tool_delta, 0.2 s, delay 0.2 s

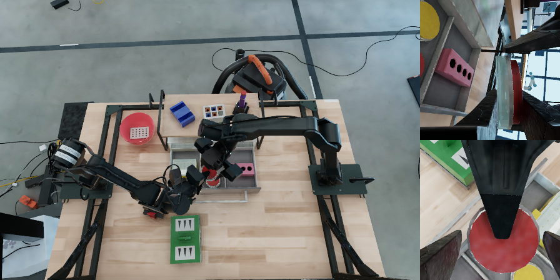R -20 852 285, -40 83 -38, -68 0 73, 70. L -32 855 269, 70 32 64, 23 -95 22, 16. Camera 1029, -2 90 43, 100 3 0

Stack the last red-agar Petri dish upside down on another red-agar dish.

R500500505500500500451 L500499500500500500484
